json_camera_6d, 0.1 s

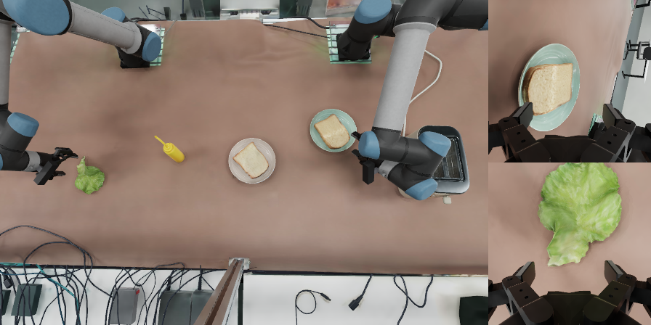R -737 10 1037, 17 8 98, -62 78 4, 85. L 422 -75 943, -38 -54 75, -32 -69 -65, 85. Camera 1046, -4 -25 -97
{"right": {"position": [-0.737, 0.010, 1.037], "rotation": [0.762, 0.619, -0.188, -0.624, 0.781, 0.042], "gripper": 0.085}, "left": {"position": [0.422, -0.075, 0.943], "rotation": [-0.870, 0.486, -0.088, -0.317, -0.687, -0.654], "gripper": 0.085}}

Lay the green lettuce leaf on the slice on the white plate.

{"right": {"position": [-0.732, 0.011, 1.058], "rotation": [0.753, 0.630, -0.191, -0.634, 0.772, 0.046], "gripper": 0.085}, "left": {"position": [0.422, -0.075, 0.943], "rotation": [-0.870, 0.485, -0.089, -0.317, -0.687, -0.653], "gripper": 0.085}}
